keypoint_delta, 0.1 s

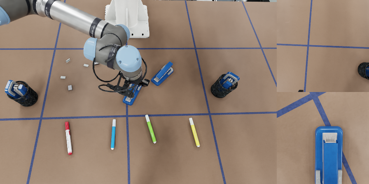R 22 747 397, 10 97 23, -92 0 40, 41. L 666 448 420, 5 98 -17, -100 4 -5, 88. Camera 807, 4 91 42, 100 -5 0

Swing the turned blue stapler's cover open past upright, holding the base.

R499497498506499504498499507 L378500519502495486486498473
